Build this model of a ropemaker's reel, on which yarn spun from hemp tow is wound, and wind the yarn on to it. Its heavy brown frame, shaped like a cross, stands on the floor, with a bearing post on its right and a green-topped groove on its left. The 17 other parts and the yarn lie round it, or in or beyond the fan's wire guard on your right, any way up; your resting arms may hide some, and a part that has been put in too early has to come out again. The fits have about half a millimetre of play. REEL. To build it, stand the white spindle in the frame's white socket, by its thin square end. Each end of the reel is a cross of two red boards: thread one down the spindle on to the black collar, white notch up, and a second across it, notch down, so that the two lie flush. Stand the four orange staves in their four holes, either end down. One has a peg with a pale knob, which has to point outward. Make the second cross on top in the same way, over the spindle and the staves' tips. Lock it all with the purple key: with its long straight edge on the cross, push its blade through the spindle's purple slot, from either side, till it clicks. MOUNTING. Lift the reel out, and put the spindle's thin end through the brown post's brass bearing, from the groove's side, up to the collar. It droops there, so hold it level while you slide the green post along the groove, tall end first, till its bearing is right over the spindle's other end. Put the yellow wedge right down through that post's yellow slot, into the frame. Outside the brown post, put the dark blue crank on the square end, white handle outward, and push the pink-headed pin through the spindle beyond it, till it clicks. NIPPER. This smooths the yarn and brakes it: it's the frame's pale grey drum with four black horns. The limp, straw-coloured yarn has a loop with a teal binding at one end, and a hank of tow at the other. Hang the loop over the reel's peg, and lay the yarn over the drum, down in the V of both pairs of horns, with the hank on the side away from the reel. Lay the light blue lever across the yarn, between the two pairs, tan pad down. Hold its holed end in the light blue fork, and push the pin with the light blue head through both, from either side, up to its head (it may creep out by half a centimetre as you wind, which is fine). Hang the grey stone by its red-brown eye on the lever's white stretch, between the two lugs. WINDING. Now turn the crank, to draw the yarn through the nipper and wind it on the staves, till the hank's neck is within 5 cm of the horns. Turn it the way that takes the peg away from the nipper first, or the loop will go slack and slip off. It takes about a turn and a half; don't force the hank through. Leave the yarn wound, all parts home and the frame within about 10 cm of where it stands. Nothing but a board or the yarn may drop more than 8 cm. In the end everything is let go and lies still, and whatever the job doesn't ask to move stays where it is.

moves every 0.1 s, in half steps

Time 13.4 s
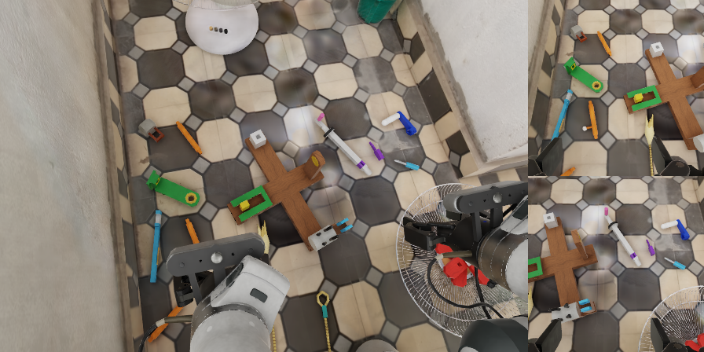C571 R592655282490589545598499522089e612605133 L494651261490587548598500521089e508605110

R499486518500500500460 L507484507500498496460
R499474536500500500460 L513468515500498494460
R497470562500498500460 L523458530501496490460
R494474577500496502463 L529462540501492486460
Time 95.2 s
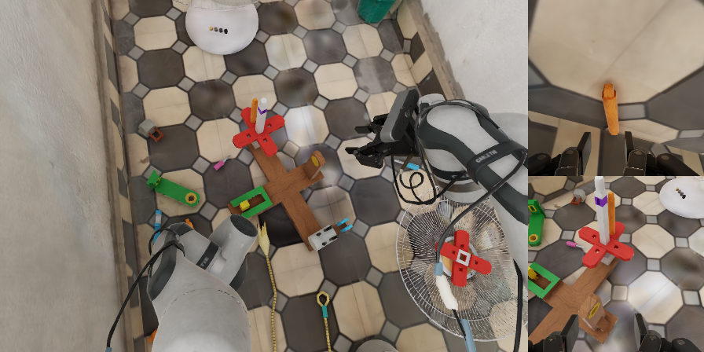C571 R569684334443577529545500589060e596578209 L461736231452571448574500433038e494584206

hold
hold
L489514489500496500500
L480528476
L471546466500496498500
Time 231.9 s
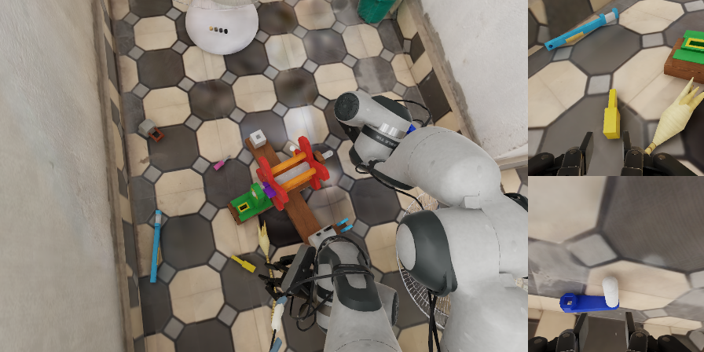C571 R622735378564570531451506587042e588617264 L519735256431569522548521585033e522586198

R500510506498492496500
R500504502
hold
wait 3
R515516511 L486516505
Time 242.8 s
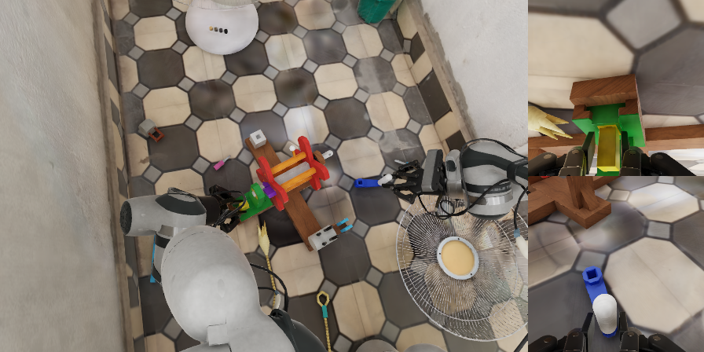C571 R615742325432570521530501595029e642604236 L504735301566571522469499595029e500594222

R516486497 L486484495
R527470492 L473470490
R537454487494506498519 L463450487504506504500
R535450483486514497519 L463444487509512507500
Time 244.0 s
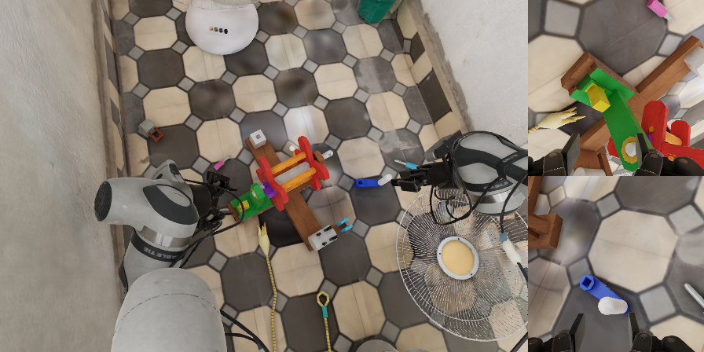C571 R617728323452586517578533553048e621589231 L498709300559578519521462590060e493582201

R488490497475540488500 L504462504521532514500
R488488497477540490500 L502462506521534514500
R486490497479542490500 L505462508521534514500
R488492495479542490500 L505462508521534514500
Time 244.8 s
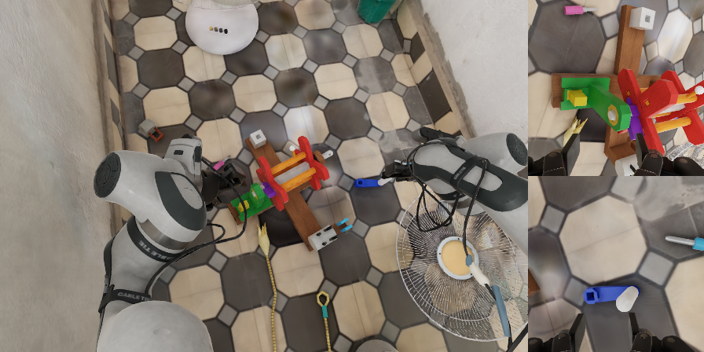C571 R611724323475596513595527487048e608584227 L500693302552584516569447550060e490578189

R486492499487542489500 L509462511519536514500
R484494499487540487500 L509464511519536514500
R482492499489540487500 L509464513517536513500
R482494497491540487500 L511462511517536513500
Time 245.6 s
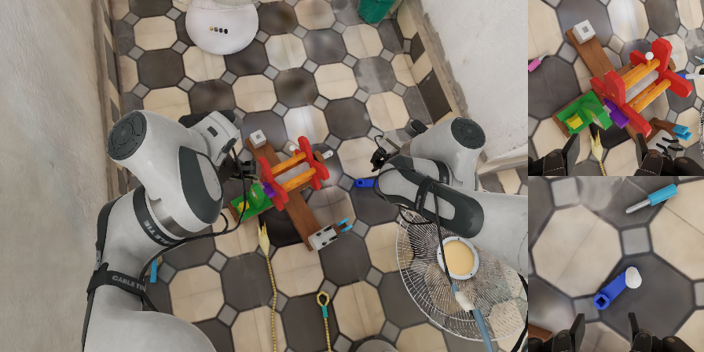C571 R603722324498600508572507431048e601583227 L505677307544589513590457489060e489577185

R480502500497538488500 L516466519515538511500
R482504501497536488500 L518468521515538513500
R482510503499536488500 L522472522515538513500
R482512505499536488500 L522474522513538513500
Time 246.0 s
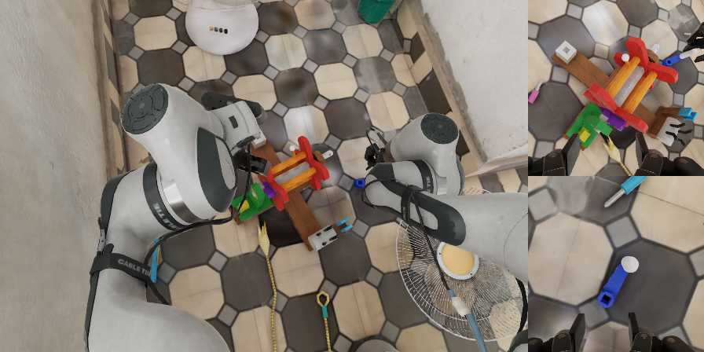C571 R598723324508600506551501414048e598584228 L508671310539591512586469459060e490578187

R482516503501536488500 L522476524513538511500
R482518503501536488500 L522478528513538511500
R486522503501534488500 L525482530513540511500
R488522505501534488500 L526484530513540511500
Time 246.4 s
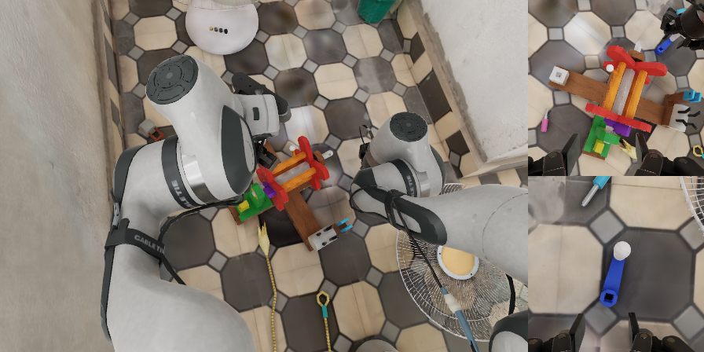C571 R595727324517599503526499404048e595586232 L513666315535593510571481432060e493579191

R490524505503532488500 L526488530511538509500
R490526503505530488500 L526492528511536509500
R494524500505524490500 L520496522507526507500
R498518502503518492500 L515498517504518506500
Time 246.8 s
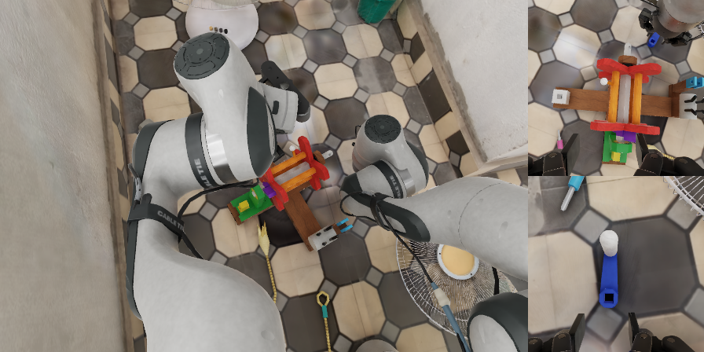C571 R593732324525597502506500400048e592588237 L517665320531595509555490417060e497580195

R500508504502508496500 L507498507502510502500
L502500504
L502500502
L504500502
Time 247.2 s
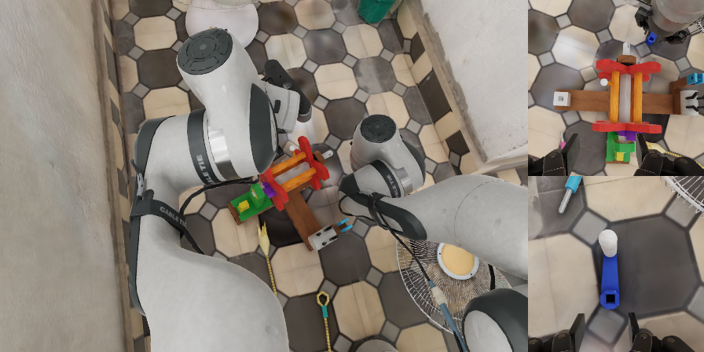C571 R593733325526596502504500400048e591589238 L517665320531595508552490415060e497580196

L504500502
L504500502
L504500502
hold
hold
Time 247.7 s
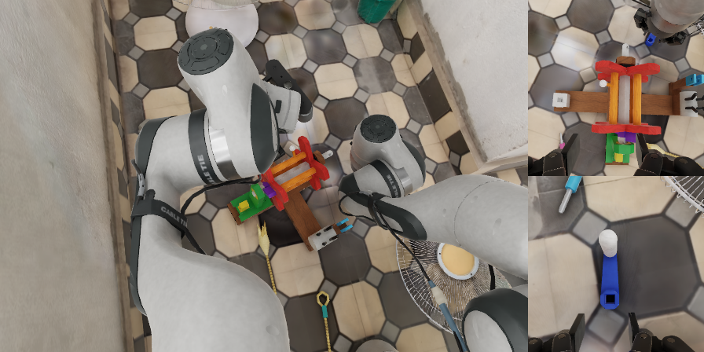C571 R593733325526596502504500400048e591589238 L518665320531595508552490415060e497580196

hold
hold
R508520499
R516542499500502502500
R520564500
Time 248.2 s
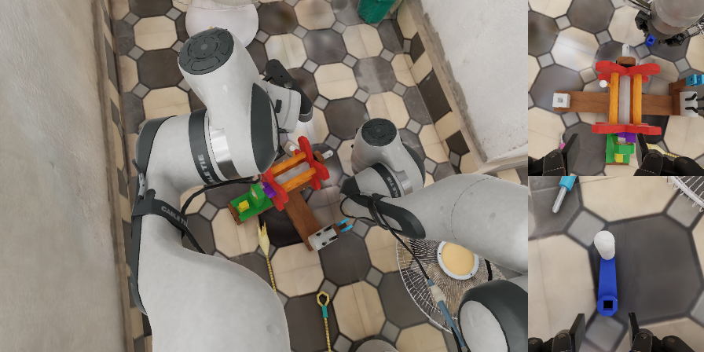C571 R595738324526597501504500400048e591591241 L518665321531595508552490415060e497580196

R520566504500500502500
R512548505
R508534505
R502514504
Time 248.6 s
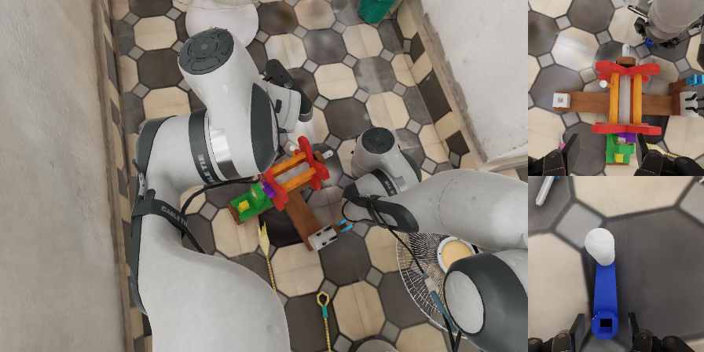C571 R598748324525597501504500400048e592596247 L518665321531595508552490415060e497580196

R500504502
R500500502500502500460
R500500500500502500460
R500500500500500500460
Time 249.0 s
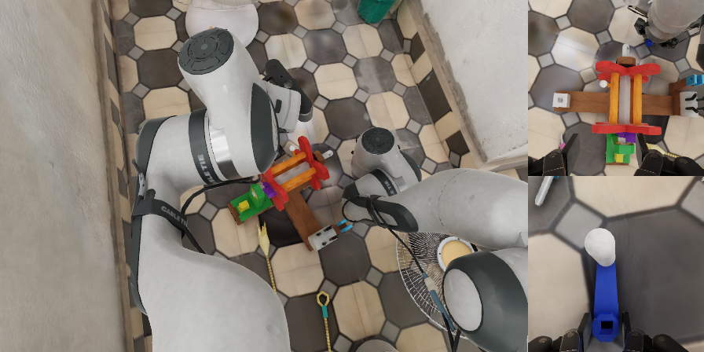C571 R598748325525597501504501400031e592596247 L518665321531595508552490415059e497580196

R500500500500500500464
R500500500500500500473
R500500500500500500473
R500480500498500500473
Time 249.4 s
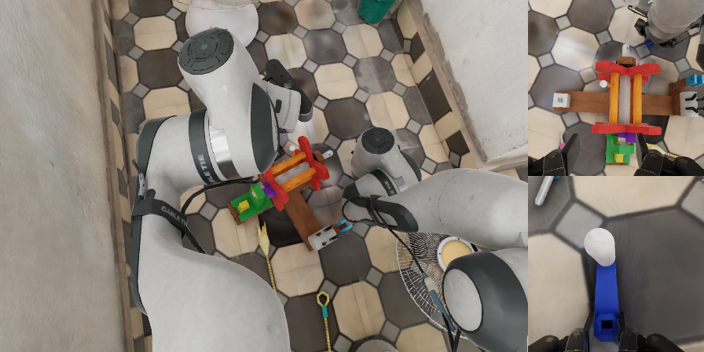C571 R598748325525597501504500400026e592595246 L518665321531595508552490415059e497580196

R500458500
R496442500493492515490
R494446498490484527490
R496460500487480535490
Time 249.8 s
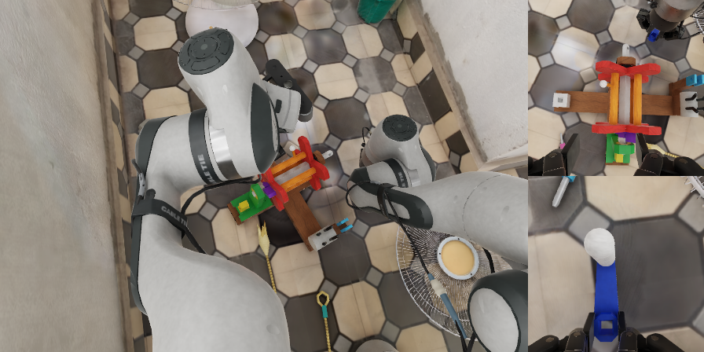C571 R598738325513599498512497401026e596591241 L518665321531595508552490415059e497580196

R490466501487478535490
R478468504487478537490
R483464507489478539490
R487466507491478539490
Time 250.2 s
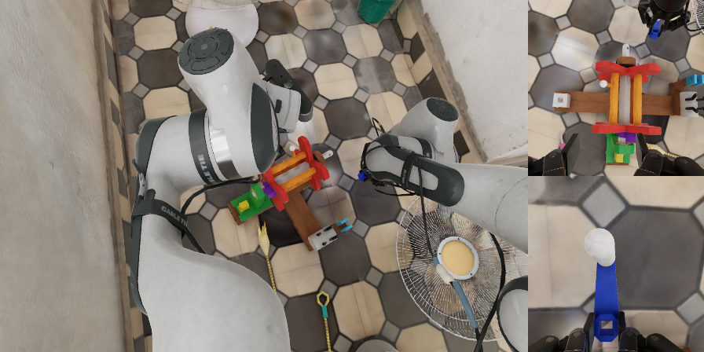C571 R595731326488599490529494405026e604591240 L518665321531595508552490415059e497580196

R481468510493478539490
R479472512495478541490
R477472512495478541490
R479472514497480540490
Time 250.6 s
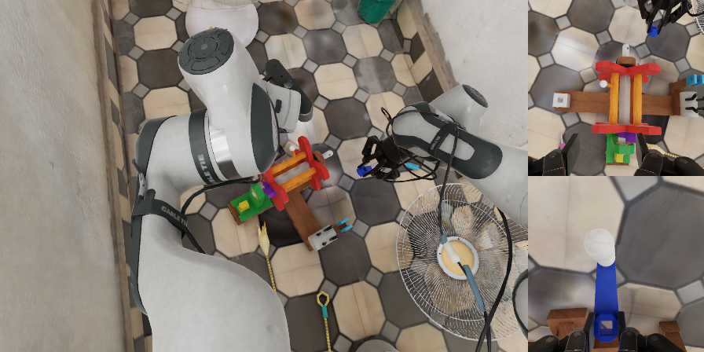C571 R591725328463591482545501411026e610593242 L518665321531595508552490415059e497580196

R475474516499480540490
R473476516501480540490
R475476516501482540490
R473478518503484542490
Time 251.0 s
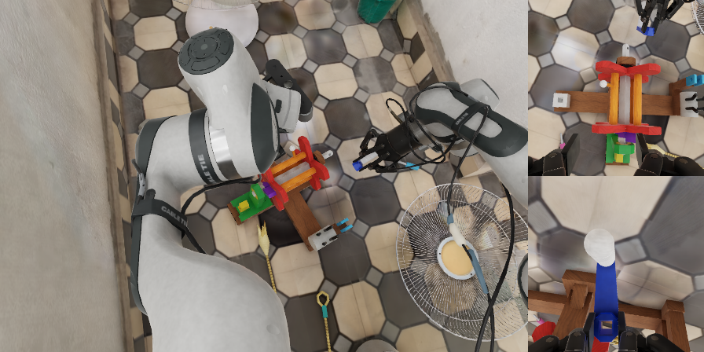C571 R585720330441577476555517418026e618600247 L518665321531595508552490415059e497580196

R473478518503484542490
R473482518505484542490
R472482520505486542490
R472484520507488542490
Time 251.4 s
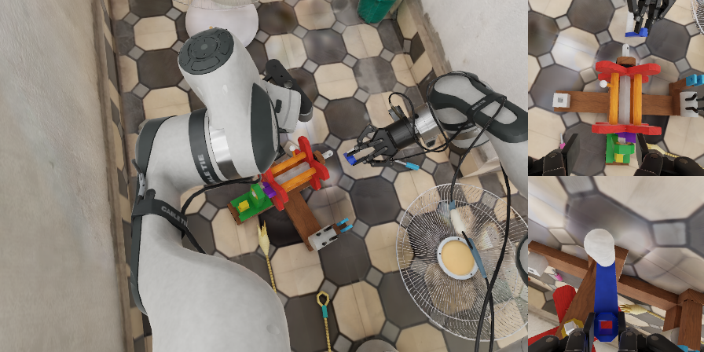C571 R579716333423558471556537426026e626610254 L518665321531595508552490415059e497580196

R472486520507488542490
R472488522510490543490
R472488522510490543490
R476492522509494541490
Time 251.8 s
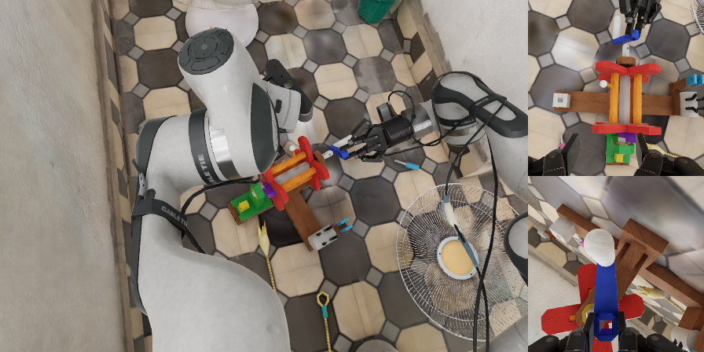C571 R573714337411534468546558433026e632625259 L518665321531595508552490415059e497580196

R476490520509494539490
R481494516508496527490
R489496511505498518490
R497494508503500508490
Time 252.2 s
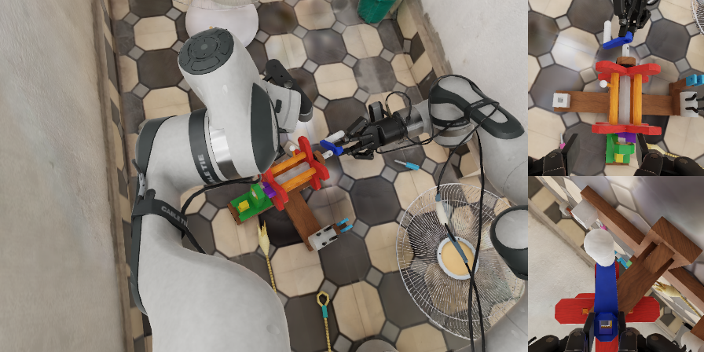C571 R569714339408520467537568437026e634635263 L518665321531595508552490415059e497580196

R498494504
hold
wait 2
R498496498
R494496496498502502490
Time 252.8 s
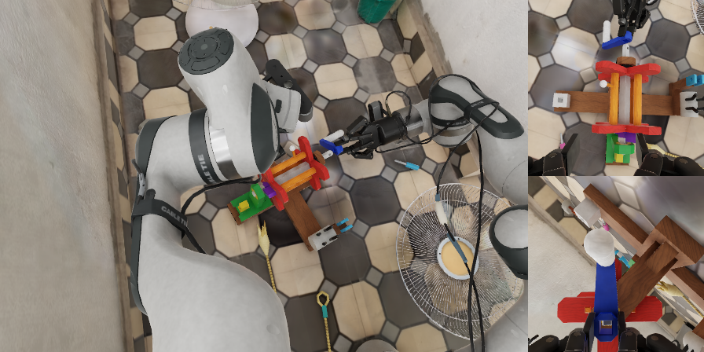C571 R568713339407518467536569437026e634636263 L518665321531595508552490415059e497580196

R492498495
R494498495
R498498496
hold
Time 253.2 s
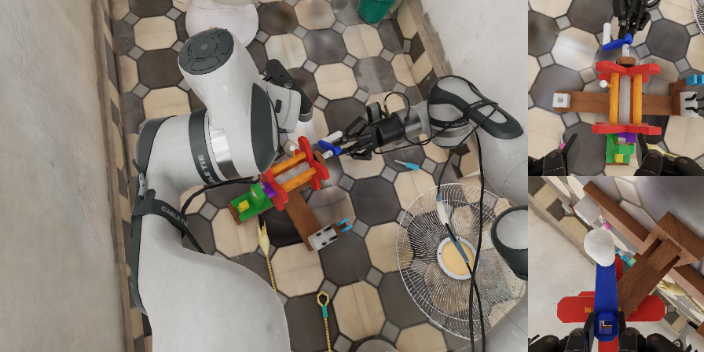C571 R567713339407517467535568436026e634635263 L518665321531595508552490415059e497580196

R496500496
R490500495
R487498493
R487498493
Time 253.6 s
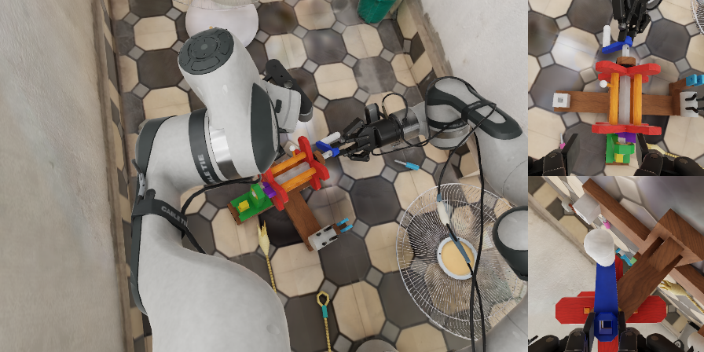C571 R566713338407517467535568436026e634634262 L518665321531595508552490415059e497580196

R487500493
R487500493
R487498493
R489498493
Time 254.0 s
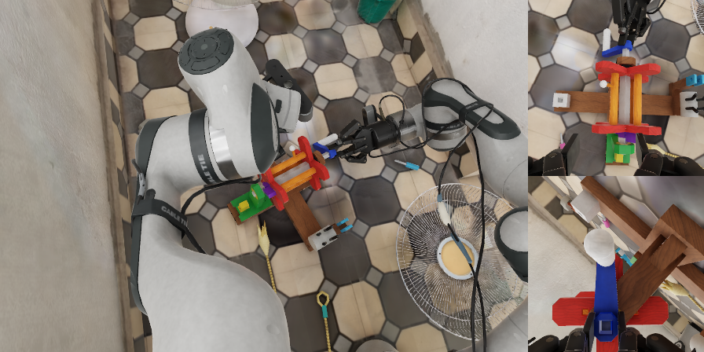C571 R563713336407517467535568436026e634632262 L518665321531595508552490415059e497580196

R490498495
R487500493
R485500493
R487498493
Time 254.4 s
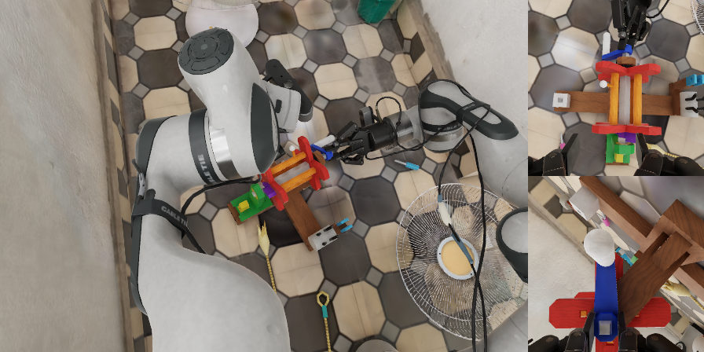C571 R561713335407517467535568436026e633631262 L518665321531595508552490415059e497580196

R490498495
R490498495
R487500493
R487498493
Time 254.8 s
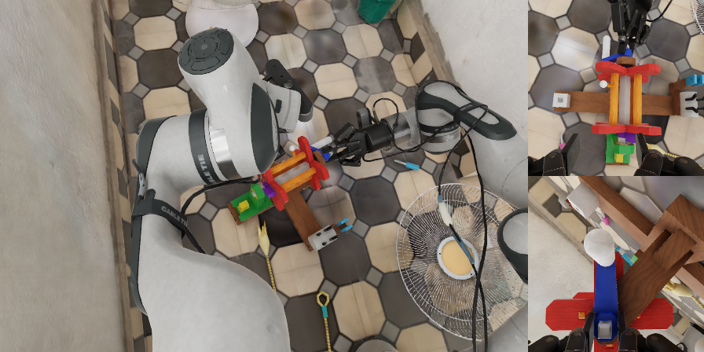C571 R559713334407517467535568436026e633629261 L518665321531595508552490415059e497580196

R494498496
hold
hold
hold
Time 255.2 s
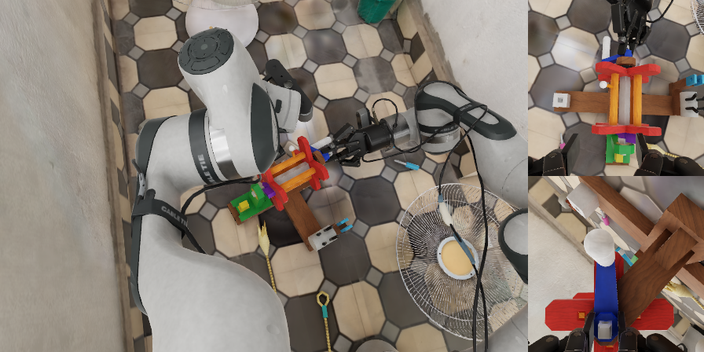C571 R558713333407517468535568436026e633629261 L518665321531595508552490415059e497580196

R498498500500502500514
R498498500500502500510
R500498500500502500510
hold
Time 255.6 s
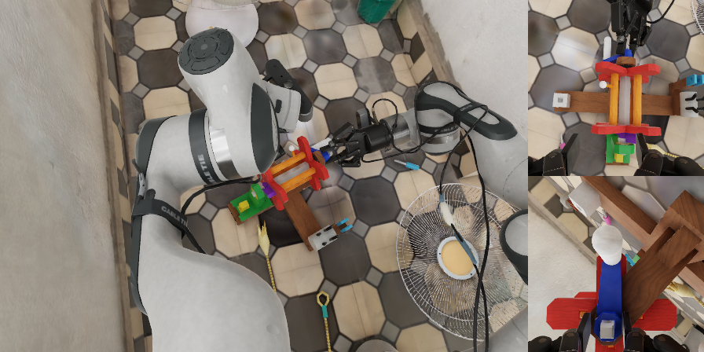C571 R558712333407517469534568436036e633628261 L518665321531595508552490415059e497580196

R525500508 L507512485498494500474
R543494515 L516524469494490502474
R558480517502498500500 L526536450494486504477
R557472515 L530538443492482505486
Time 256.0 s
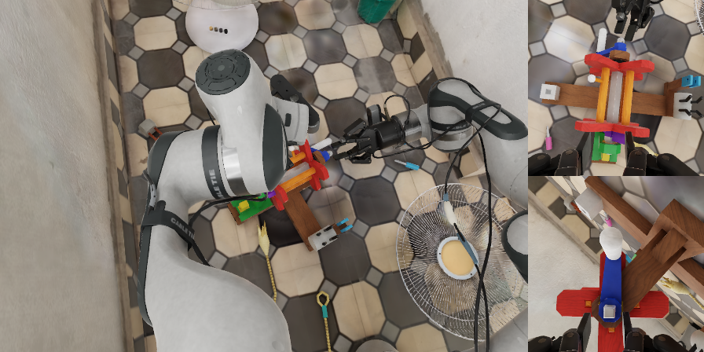C571 R567710336407518469534569436036e634628260 L522670314529596507560488421036e496579192

R535454505510498499500 L529542439492480505500
R516440497516498499500 L527542440492482505500
R505432488524498496524 L529540441494482504500
R509436487530500498524 L527540440492482505500
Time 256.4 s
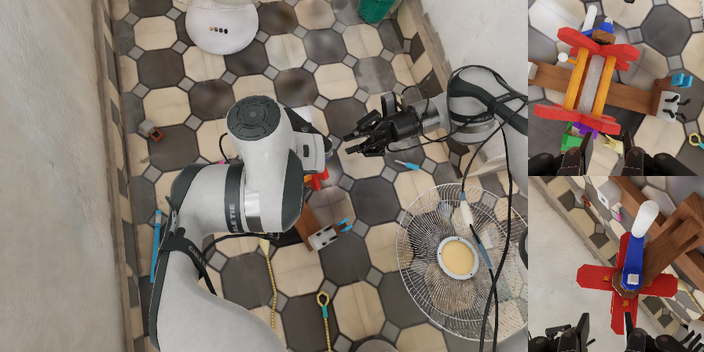C571 R571697336408523470537577448043e634619255 L528679301525597504571485431034e493577185

R515446483534500497521 L527542442492482505500
R516452481536498497512 L529542441494480504500
R514456481538496495500 L529542441495480506500
R515458483540494497500 L529540439495482506500
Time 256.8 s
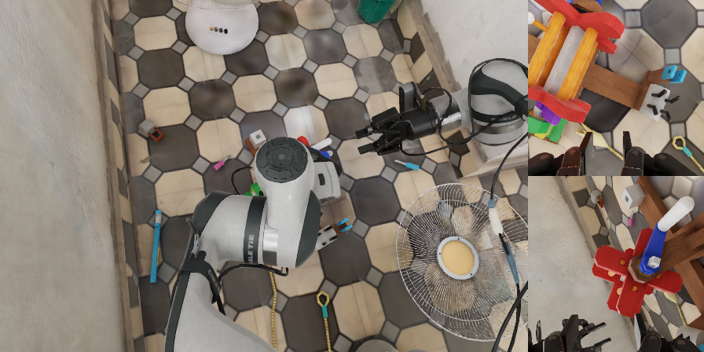C571 R574686332409533475540588473060e632605245 L534689289521598502580484443034e492577181

R518464480542494497500 L528540444494482504500
R522466478542494495500 L529540441494480504500
R522470476544492492500 L527542440495480506500
R520472474548490492500 L529540441495482506500
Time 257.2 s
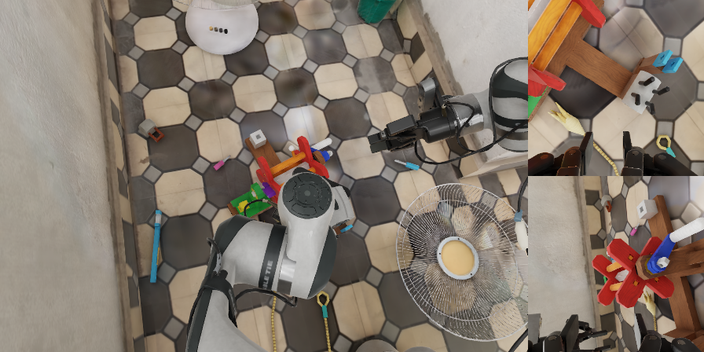C571 R579679328412544482544590505060e627594235 L541697277517599500588485455034e492576178

R522480474548488492500 L530542443495482506500
R526484472547488490500 L528542444495480506500
R526490474549486488500 L530540443496480506500
R526494472549484488500 L529540441496482506500
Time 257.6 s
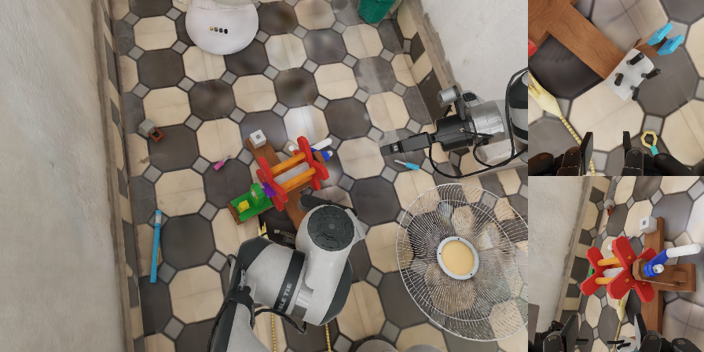C571 R584676323418556491548577542060e617585224 L547707264513599498594487469034e493576177

R524500472549482486500 L529540441496482506500
R526504474551480486500 L530540443496480506500
R524512474551478484500 L530542445496480506500
R522516474551478482500 L530544443495482506500
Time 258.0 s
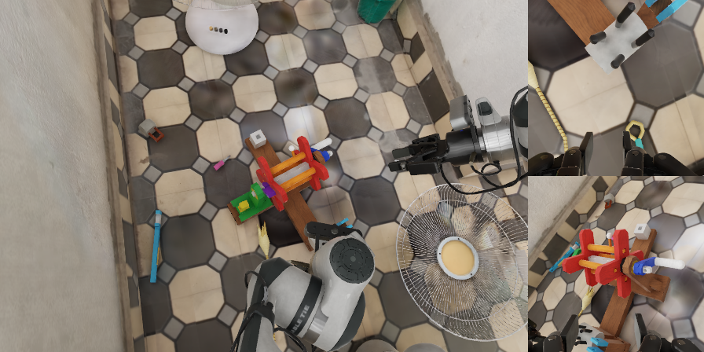C571 R590677317426567501545549575060e605579214 L553715252508600495598491484034e496576177

R520522480553476480500 L532544443495482506500
R519524482553474480500 L532542443496480506500
R513526487545476480500 L532544443498480506500
R509524491537480483500 L530544443496480506500
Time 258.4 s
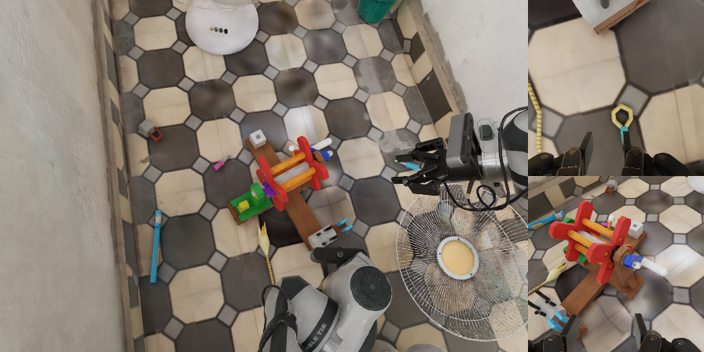C571 R593682314435575513534512593060e594577207 L559724240504600493600496498034e502577180

R506514496525486488500 L530542445496482506500
R504510496517492493500 L530538449496484506500
R504504500510496497500 L523528462498486504500
L514520475498490502500
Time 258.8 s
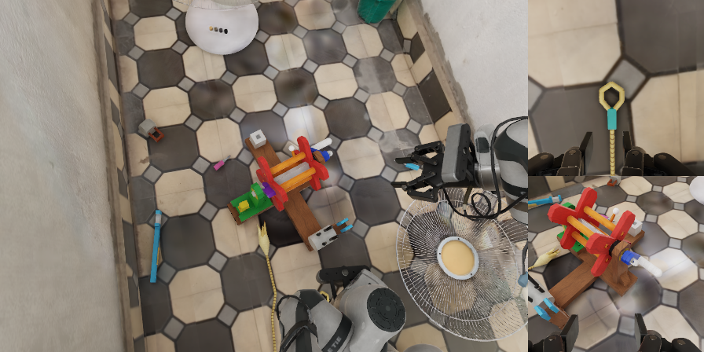C571 R594684313438576518528501596060e590577204 L564732230501600491600500509034e507578182

L505508492
L502502496
hold
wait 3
L500522498
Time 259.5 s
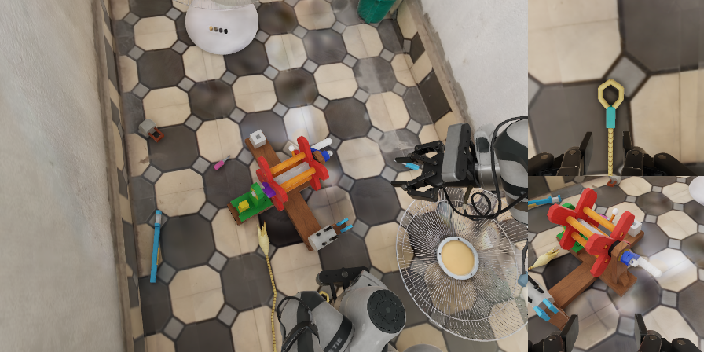C571 R594684313438576518528500596060e590577204 L564733229501600491599500511034e509579184

L502544496502502500500
L502564498
L504566498500502498500
L504550500
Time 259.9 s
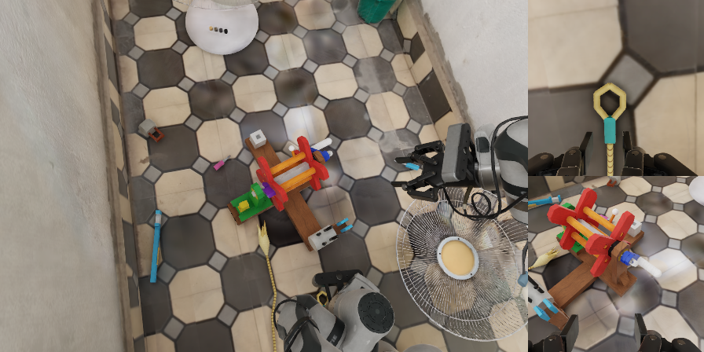C571 R594684313438576518528500596060e590577204 L564745229501600491600500510034e517582191

L504538500
L502516500
hold
L500498502500502500466
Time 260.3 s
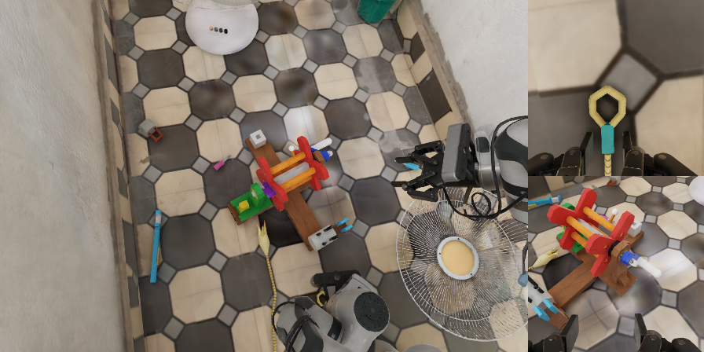C571 R594684313438576518528500596060e590577204 L565748228501600491600499509032e521584194

L500498500500502500466
L500500500500500500468
L500500500500500500478
L500500500500500500487
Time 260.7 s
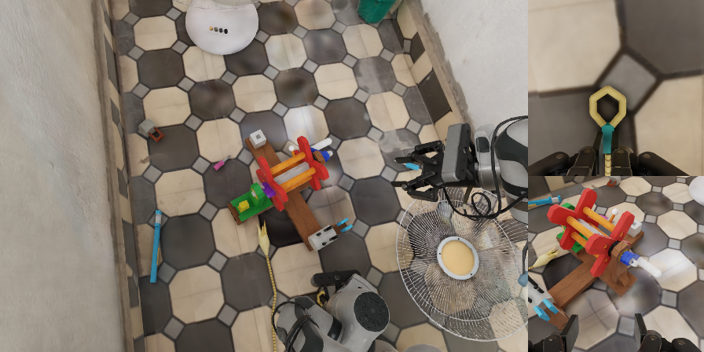C571 R594684313438576518528500596060e590577204 L565748228501600491600499509012e520584194

L500500500500500500487
L500480500500500500487
L500458500
L509438515500490500490
L517436531500482502490
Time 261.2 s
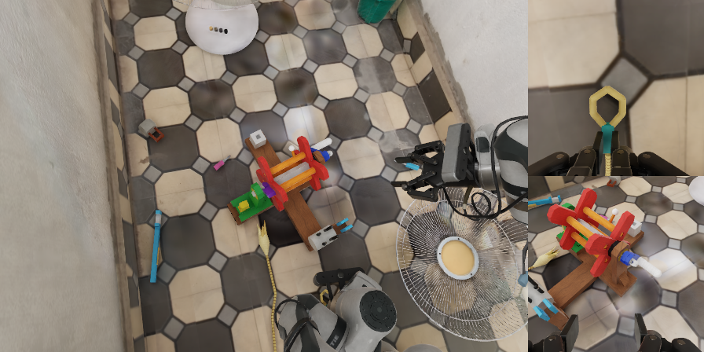C571 R594684313438576518528500596060e590577204 L566739231502600492599499514012e514581189

L526444544500476502490
L530448548500472502490
L530448550500472500490
L530446550498472500490
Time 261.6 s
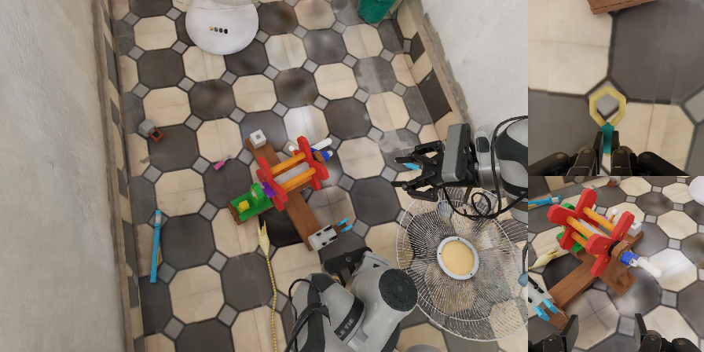C571 R594684313438576518528500596060e590577204 L572727241504600492594499534012e511579186

L528446552498472502490
L528448550498474502490
L514450551500482502490
L496454552500488500490
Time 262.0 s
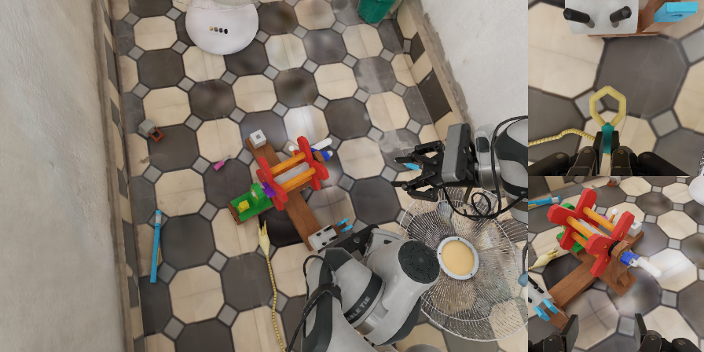C571 R594684313438576518528500596060e590577204 L576717252504600493587500549012e509579187

L478460552500494500490
L472462548
L470468551
L470474555
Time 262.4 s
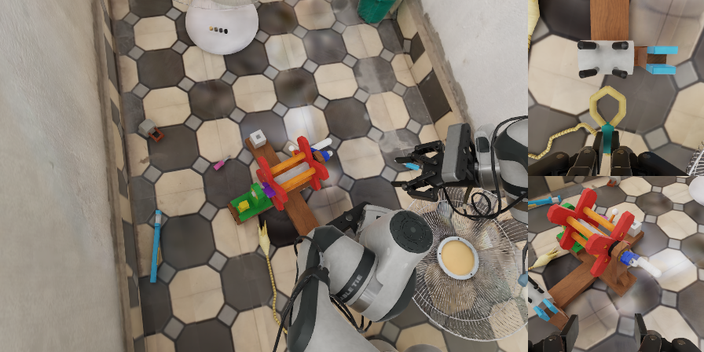C571 R594684313438576518528500596060e590577204 L570709263505600493586499551012e507579187

L468484557
L469494559
L467500561
L467502561
